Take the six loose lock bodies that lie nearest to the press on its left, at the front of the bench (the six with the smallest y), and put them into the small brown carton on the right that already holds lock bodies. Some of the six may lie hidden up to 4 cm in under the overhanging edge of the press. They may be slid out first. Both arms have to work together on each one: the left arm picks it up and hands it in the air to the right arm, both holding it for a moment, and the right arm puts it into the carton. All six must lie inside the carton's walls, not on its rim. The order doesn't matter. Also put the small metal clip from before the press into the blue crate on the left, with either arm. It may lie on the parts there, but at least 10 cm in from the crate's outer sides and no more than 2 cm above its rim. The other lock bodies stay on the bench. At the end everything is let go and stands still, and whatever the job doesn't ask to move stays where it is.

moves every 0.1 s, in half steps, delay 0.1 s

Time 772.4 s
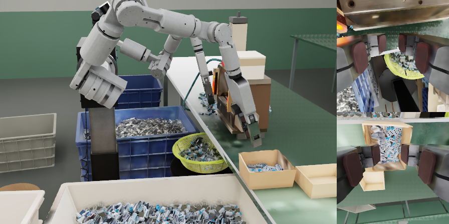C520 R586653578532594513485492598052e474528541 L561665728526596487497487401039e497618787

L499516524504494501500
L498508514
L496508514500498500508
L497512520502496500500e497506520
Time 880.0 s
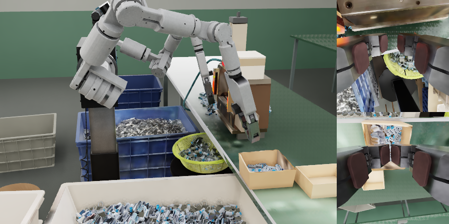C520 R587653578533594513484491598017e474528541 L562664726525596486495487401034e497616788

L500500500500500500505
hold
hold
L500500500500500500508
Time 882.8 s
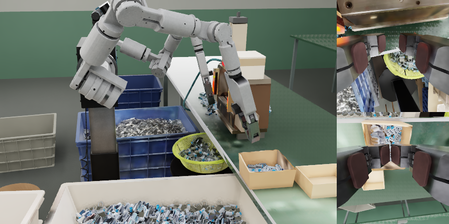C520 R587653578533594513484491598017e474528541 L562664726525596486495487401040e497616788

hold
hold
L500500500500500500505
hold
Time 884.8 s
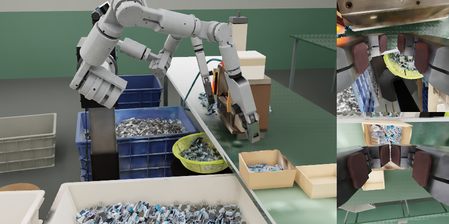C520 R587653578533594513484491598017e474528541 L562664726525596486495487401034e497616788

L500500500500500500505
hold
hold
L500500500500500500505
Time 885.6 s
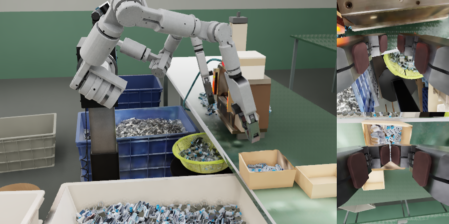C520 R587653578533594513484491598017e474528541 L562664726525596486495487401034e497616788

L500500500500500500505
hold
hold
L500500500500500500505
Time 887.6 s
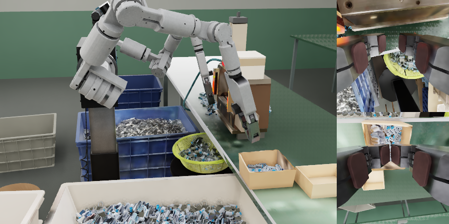C520 R587653578533594513484491598017e474528541 L562664726525596486495487401040e497616788

hold
hold
L500500500500500500506
hold
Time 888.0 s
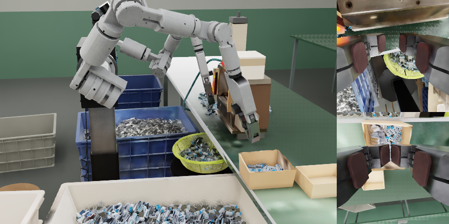C520 R587653578533594513484491598017e474528541 L562664726525596486495487401040e497616788

hold
hold
L500500500500500500506
hold
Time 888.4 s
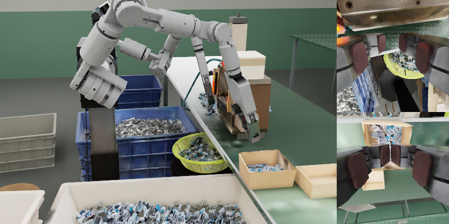C520 R587653578533594513484491598017e474528541 L562664726525596486495487401039e497616788

hold
L500500500500500500506
hold
hold
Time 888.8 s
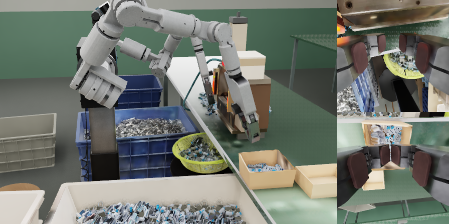C520 R587653578533594513484491598017e474528541 L562664726525596486495487401039e497616788

hold
L500500500500500500508
hold
hold
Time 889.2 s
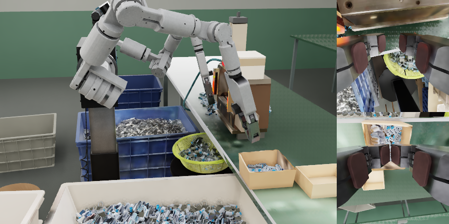C520 R587653578533594513484491598017e474528541 L562664726525596486495487401038e497616788

hold
L500500500500500500509
hold
hold
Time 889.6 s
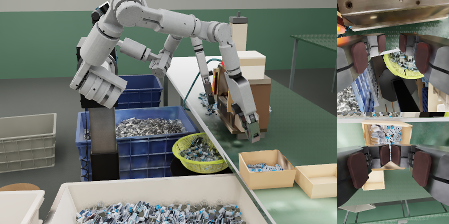C520 R587653578533594513484491598017e474528541 L562664726525596486495487401037e497616788

hold
L500500500500500500506
hold
hold
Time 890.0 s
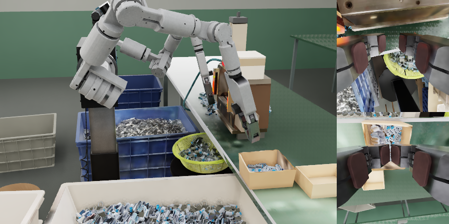C520 R587653578533594513484491598017e474528541 L562664726525596486495487401036e497616788

hold
hold
hold
hold
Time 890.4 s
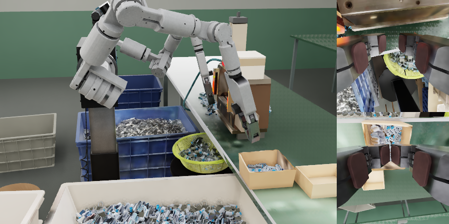C520 R587653578533594513484491598017e474528541 L562664726525596486495487401036e497616788

L500500500500500500506
hold
hold
hold
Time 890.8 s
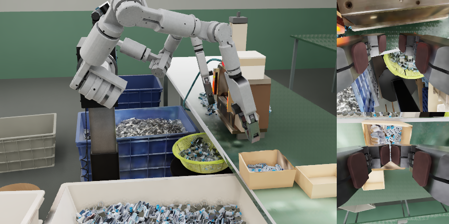C520 R587653578533594513484491598017e474528541 L562664726525596486495487401035e497616788

L500500500500500500506
hold
hold
hold
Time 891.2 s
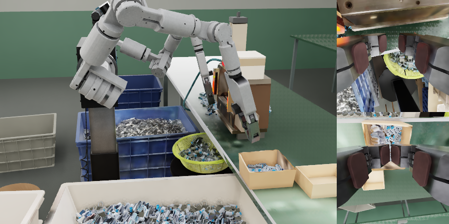C520 R587653578533594513484491598017e474528541 L562664726525596486495487401034e497616788

L500500500500500500508
hold
hold
hold
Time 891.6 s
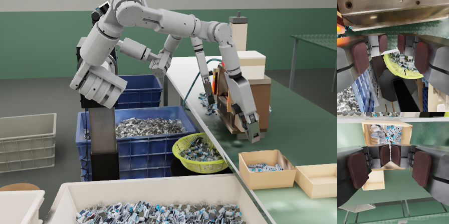C520 R587653578533594513484491598017e474528541 L562664726525596486495487401033e497616788

L500500500500500500509
hold
hold
hold
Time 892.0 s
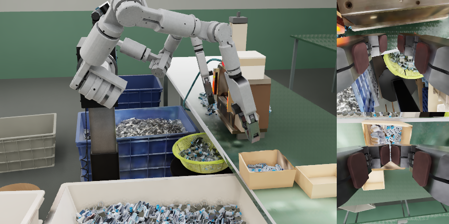C520 R587653578533594513484491598017e474528541 L562664726525596486495487401033e497616788

L500500500500500500506
hold
hold
hold
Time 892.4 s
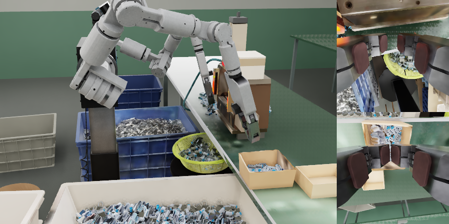C520 R587653578533594513484491598017e474528541 L562664726525596486495487401033e497616788

L500500500500500500506
hold
hold
L500500500500500500505
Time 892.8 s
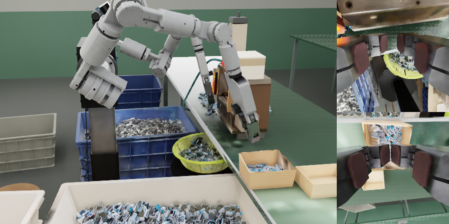C520 R587653578533594513484491598017e474528541 L562664726525596486495487401034e497616788

hold
hold
hold
L500500500500500500507
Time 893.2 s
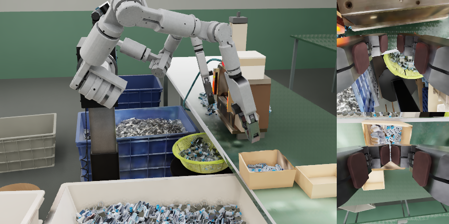C520 R587653578533594513484491598017e474528541 L562664726525596486495487401035e497616788

hold
hold
hold
L500500500500500500508
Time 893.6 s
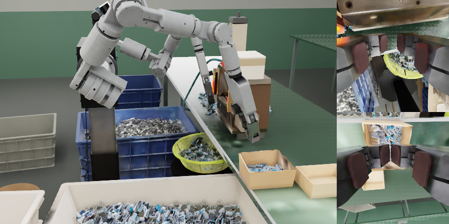C520 R587653578533594513484491598017e474528541 L562664726525596486495487401036e497616788

hold
hold
hold
L500500500500500500507
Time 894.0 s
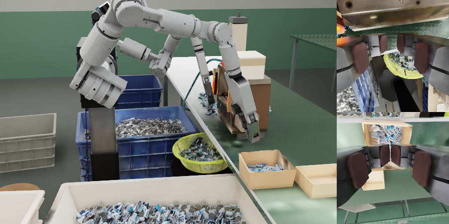C520 R587653578533594513484491598017e474528541 L562664726525596486495487401036e497616788

hold
hold
hold
L500500500500500500508
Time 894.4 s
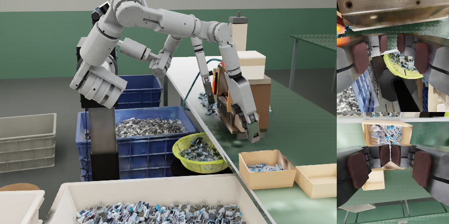C520 R587653578533594513484491598017e474528541 L562664726525596486495487401036e497616788

hold
hold
L500500500500500500507
hold
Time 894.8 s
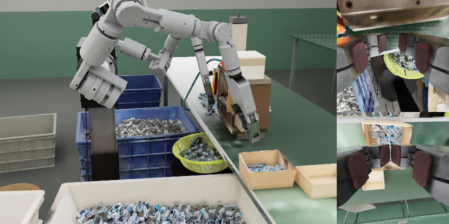C520 R587653578533594513484491598017e474528541 L562664726525596486495487401040e497616788

hold
hold
L500500500500500500508
hold
